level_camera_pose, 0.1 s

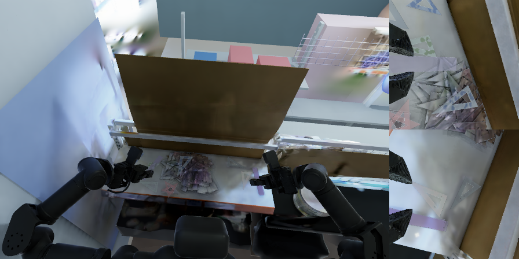R 335 918 471, -18 87 47, 94 0 35, 42. L -208 931 523, 33 76 56, 86 0 -51, 27. Camera 1029, 2 76 65, 100 -3 0
R584730368482587547594500535042 L448733381533576556586500449027

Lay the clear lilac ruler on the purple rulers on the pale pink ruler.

R579728369475587543587500549043 L465733380544577546572500430016
